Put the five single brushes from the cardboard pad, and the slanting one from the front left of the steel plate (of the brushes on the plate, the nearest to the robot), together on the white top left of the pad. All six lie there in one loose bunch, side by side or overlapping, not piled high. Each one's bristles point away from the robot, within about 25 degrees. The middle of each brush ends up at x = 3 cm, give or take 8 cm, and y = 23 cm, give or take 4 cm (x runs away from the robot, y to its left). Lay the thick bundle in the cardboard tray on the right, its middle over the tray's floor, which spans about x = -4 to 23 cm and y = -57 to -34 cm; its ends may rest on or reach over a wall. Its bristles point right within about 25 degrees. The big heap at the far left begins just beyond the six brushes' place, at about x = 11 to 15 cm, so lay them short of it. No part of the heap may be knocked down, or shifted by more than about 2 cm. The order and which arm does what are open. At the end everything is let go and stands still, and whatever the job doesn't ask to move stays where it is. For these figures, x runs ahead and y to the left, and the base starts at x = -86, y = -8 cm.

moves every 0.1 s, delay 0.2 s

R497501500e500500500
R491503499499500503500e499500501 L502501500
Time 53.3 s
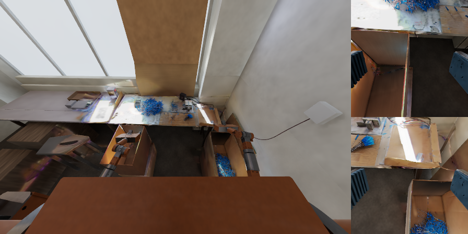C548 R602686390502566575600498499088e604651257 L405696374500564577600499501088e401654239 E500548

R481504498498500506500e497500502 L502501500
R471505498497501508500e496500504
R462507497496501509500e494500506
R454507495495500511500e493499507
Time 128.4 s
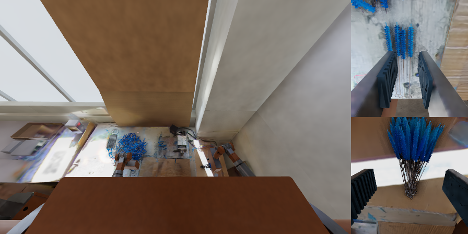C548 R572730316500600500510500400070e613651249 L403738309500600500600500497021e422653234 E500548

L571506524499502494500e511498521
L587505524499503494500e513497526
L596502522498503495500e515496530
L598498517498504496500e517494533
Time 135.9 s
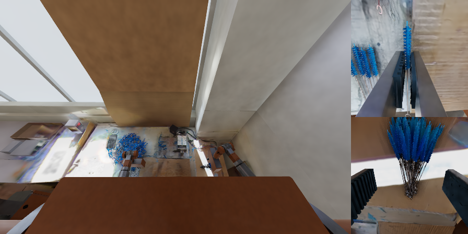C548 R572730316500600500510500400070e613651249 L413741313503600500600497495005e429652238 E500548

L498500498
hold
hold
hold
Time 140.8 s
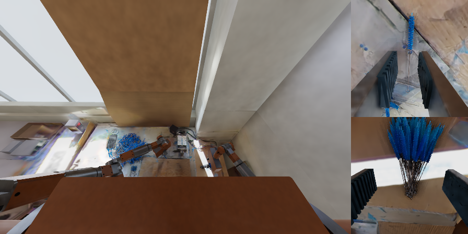C548 R572730316500600500510500400070e613651249 L469737342500600500427500432021e416639289 E500548

L501505498e511506488
L504506495
L502505497499501500500
L501504498
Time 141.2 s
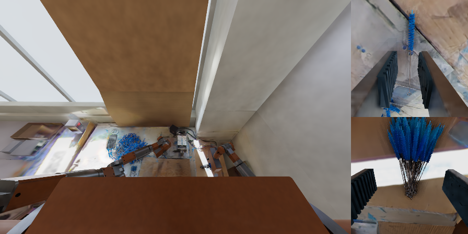C548 R572730316500600500510500400070e613651249 L469738342499600501425500434021e418640287 E500548

L501504499
L502503499e505503494
L501503499500501500500e505503493
L502503499
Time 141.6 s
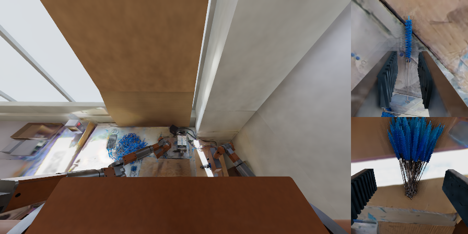C548 R572730316500600500510500400070e613651249 L469741341499600500425500434021e420641286 E500548

L500504499
L500504500
L500504500500501500500
L500503500
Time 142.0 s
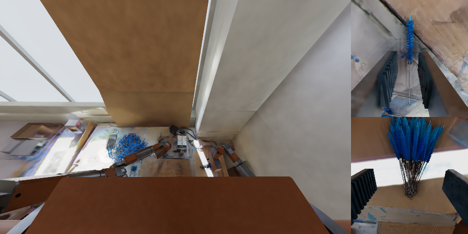C548 R572730316500600500510500400070e613651249 L470742341499600500424500435021e422641285 E500548

L501502499
L501503499
L500504500
L500503500
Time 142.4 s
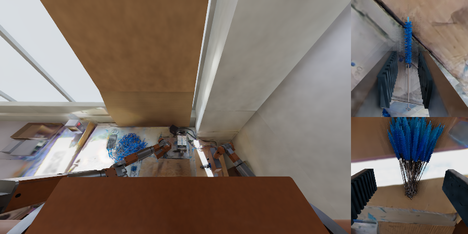C548 R572730316500600500510500400070e613651249 L470743340499600500424500435021e422641285 E500548

hold
hold
hold
hold
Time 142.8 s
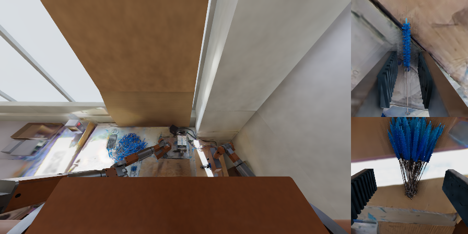C548 R572730316500600500510500400070e613651249 L470745340499600500424499435021e423641285 E500548

L500500500500501500479
L500500500500500500479
L500500500500500500488
L500500500500500500495
L500500500500500500495
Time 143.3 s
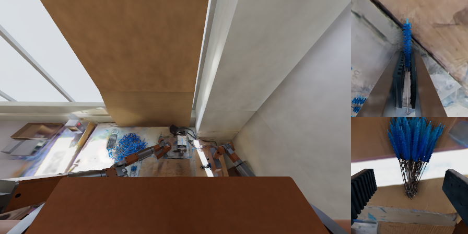C548 R572730316500600500510500400070e613651249 L470745340500600500423500436005e423641285 E500548

L500500500500500500495
L495498498
L490495496
L487497495
L487500494
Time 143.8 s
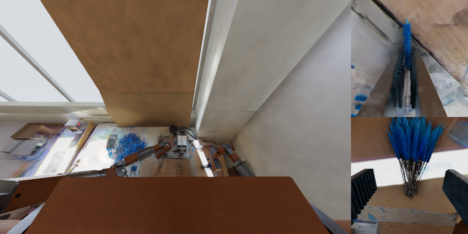C548 R572730316500600500510500400070e613651249 L469743340500600500423500436005e422641285 E500548

L487501495
L487501495
L487501494
L488501494
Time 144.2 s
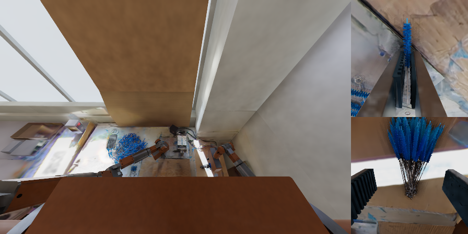C548 R572730316500600500510500400070e613651249 L464743338500600500423500436005e416643282 E500548

L492501497
L493500498
L492500497
L492500496
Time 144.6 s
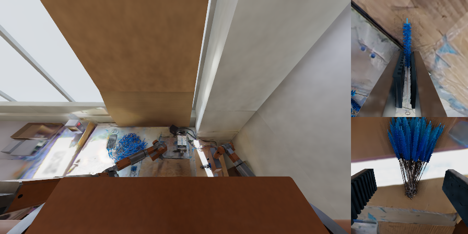C548 R572730316500600500510500400070e613651249 L460743337500600500423500436005e412645280 E500548

L495496495
L498491494
L500489494
L500490495
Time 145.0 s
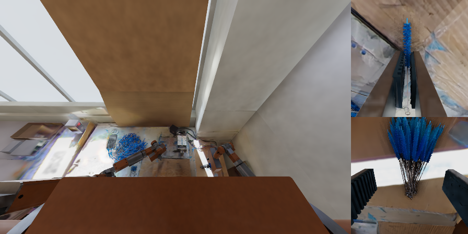C548 R572730316500600500510500400070e613651249 L457742335500600500423500436005e409646278 E500548

L500490495
L499490494
L500494497
hold
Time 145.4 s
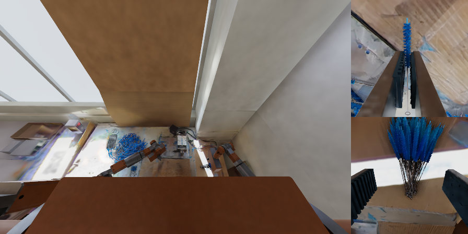C548 R572730316500600500510500400070e613651249 L457737333500600500424500435005e406647276 E500548

Le502502496
Le502502495
hold
hold
